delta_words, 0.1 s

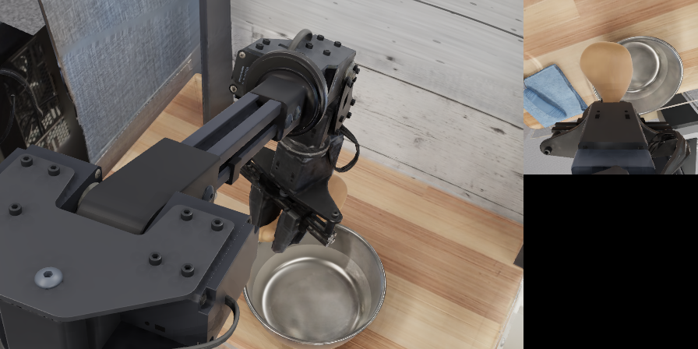R 12 506 335, -17 97 -18, 68 -2 -74, 16. Camera 599, 0 79 61, 100 0 0

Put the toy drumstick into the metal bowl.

R right 6 up 6 near 17 tipnear 1 cw 1 tipleft 2 close 16
